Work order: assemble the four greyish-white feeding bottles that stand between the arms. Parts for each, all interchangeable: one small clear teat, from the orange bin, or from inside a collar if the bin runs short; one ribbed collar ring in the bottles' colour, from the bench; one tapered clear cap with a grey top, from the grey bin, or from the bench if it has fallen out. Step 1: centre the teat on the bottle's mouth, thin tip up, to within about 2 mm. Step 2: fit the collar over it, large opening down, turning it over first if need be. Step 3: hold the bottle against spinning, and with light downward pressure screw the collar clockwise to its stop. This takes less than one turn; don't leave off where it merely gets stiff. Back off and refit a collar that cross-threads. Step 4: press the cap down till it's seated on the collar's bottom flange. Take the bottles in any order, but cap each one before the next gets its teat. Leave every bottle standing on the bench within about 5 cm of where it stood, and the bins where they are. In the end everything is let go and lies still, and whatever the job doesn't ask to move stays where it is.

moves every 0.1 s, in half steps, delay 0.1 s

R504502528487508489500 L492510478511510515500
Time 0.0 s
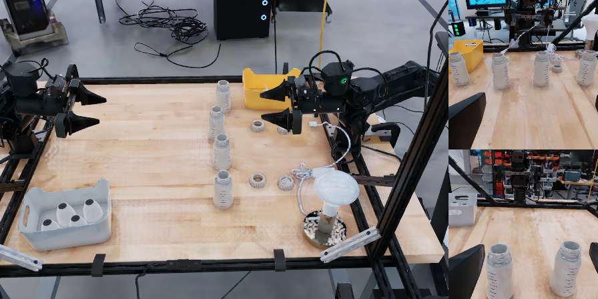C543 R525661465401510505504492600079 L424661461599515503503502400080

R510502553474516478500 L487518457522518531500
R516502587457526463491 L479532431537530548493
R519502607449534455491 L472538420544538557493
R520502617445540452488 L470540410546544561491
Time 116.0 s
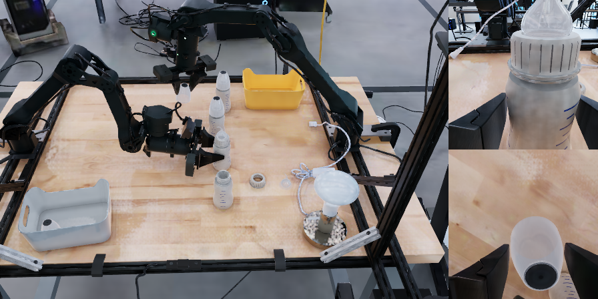C543 R472669502483598504579512560041 L502690454599511492493499400046

R552424476504474498490
R584454464498474478490
R611484454496476470490
R623498451496476472490
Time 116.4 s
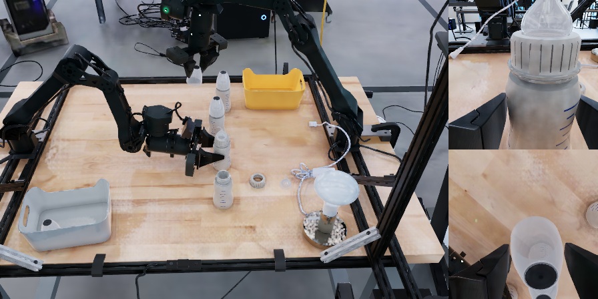C543 R487658496490600502568505573041 L502690454599511492493499400046

R604502435497476480490
R583502420499476486490
R539500395500476494490
R504500379500476498490
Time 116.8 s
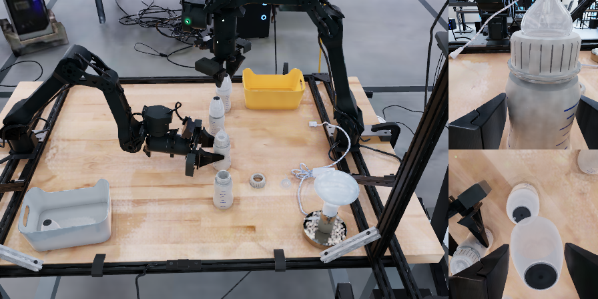C543 R503657480500600500555500584041 L502690454599511492493499400046

R483502373500476500490
R481502377500474502490
R486510409500480500490
R490520439502486496490
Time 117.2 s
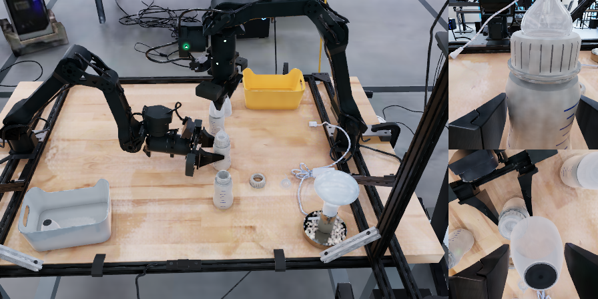C543 R500658456500600499540501592041 L502690454599511492493499400046

R494540474502494496490
R497552492
R500556502
R500552502
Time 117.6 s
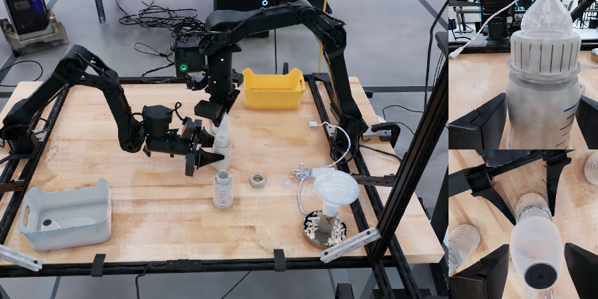C543 R500666453502600500538499593041 L502690454599511492493499400046

R500530500
R500510500
hold
hold
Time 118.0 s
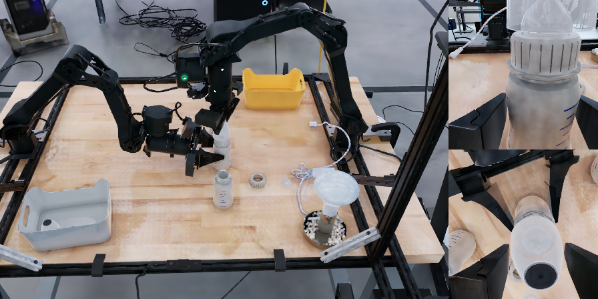C543 R500671453502600500538499593041 L502690454599511492493499400046

hold
hold
R500502502500498500490
hold
R500510500
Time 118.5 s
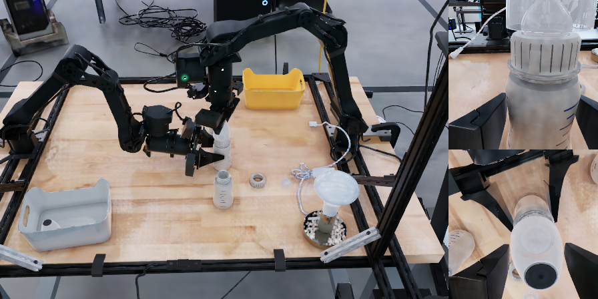C543 R500671453502600500537499593041 L502690454599511492493499400046

R500516500
R502514500
R502512500
R500512500
